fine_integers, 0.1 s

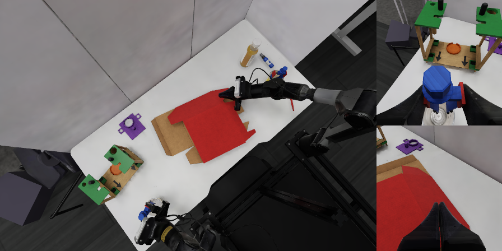R 414 -101 172, 58 62 -53, 73 -69 0, 0. L 237 423 214, 68 33 -65, 44 -90 1, 43. Camera 280 197 948, 15 -13 -98, -62 -78 1
41361,-10096,17162,-22533,-9686,-12547,0,23690,42274,21367,-26267,-6203,-12131,4260

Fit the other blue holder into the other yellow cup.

41348,-10106,17137,-22546,-9683,-12539,0,22901,42356,21314,-26124,-6290,-12161,0
